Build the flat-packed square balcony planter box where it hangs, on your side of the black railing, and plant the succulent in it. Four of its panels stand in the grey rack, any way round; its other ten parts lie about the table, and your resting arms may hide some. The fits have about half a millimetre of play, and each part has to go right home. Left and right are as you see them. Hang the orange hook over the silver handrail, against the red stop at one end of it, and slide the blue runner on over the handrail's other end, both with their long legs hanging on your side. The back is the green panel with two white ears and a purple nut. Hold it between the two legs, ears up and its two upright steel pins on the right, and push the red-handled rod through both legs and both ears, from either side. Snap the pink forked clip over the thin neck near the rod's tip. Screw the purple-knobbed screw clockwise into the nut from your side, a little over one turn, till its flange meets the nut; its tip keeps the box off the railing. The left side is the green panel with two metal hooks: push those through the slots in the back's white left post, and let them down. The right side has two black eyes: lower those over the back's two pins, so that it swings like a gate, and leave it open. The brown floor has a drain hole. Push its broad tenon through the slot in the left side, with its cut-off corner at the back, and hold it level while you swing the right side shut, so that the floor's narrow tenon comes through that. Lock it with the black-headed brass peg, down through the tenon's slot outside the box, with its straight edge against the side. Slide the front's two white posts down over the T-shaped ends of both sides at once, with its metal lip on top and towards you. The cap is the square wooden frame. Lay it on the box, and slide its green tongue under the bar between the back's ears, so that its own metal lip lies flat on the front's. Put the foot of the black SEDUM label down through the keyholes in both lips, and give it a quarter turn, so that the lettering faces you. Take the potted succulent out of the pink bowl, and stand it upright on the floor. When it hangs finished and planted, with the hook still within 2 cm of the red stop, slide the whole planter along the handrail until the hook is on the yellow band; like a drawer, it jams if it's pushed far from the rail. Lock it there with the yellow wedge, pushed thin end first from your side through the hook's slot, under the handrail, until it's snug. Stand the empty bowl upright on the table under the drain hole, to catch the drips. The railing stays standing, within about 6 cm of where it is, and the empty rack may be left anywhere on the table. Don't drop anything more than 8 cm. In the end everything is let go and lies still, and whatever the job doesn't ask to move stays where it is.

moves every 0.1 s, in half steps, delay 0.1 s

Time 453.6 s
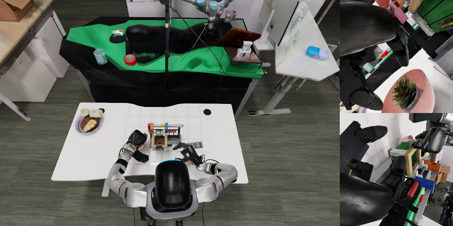C555 R512740353403520485479469593045e571714318 L450755380467585541422501437068e437716310

hold
hold
hold
L495514503
L493526506498500500500
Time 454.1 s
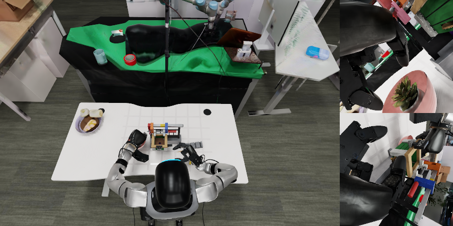C555 R512740353403520485479469593045e571714318 L450755380468585542422501437068e438716310

L491526506
L494522508
L496518507
L497518507
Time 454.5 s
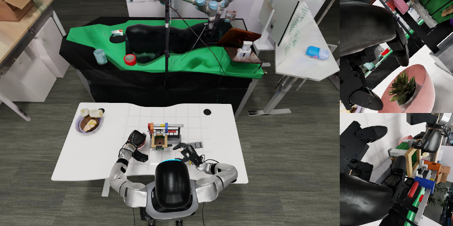C555 R512740353403520485479469593045e571714318 L448759382468586541423502436068e440717312

L499514504
L499512504
L499514504
L499516506
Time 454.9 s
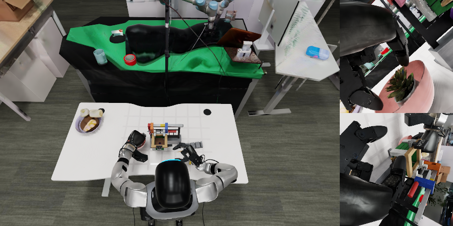C555 R512740353403520485479469593045e571714318 L447761383468586541423502436068e442718313

L499512504
L500506502
hold
L506502501
